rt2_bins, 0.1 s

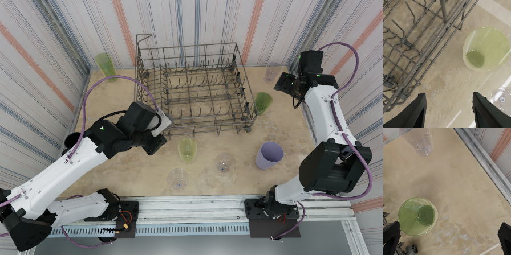R 406 -399 220, 57 -25 -78, -50 -86 -9, 91. L 214 108 205, 41 -36 -84, -74 -66 -8, 43. Camera -111 -4 845, 49 0 -87, -1 -100 -1

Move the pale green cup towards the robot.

0 128 128 128 128 128 128 0 125 118 123 130 132 121 137
